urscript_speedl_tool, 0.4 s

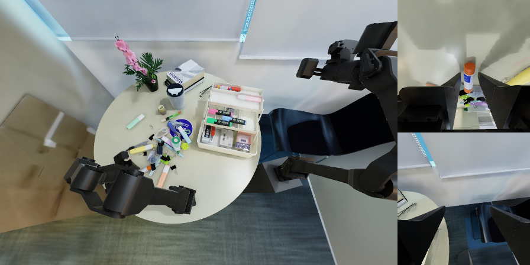R 454 366 433, 10 64 76, 99 2 -15, 86. L -272 633 87, 33 93 18, -48 0 87, 32. Camera 652, 1 91 42, 100 -1 0

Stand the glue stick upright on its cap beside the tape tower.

speedl(in_tool([0.000, 0.000, 0.000, 0.00, 0.00, 0.00]), a=5) # right
rq_move(0) # right
speedl(in_tool([0.000, 0.000, -0.003, 0.00, 0.01, 0.00]), a=5) # left
rq_move(221) # left
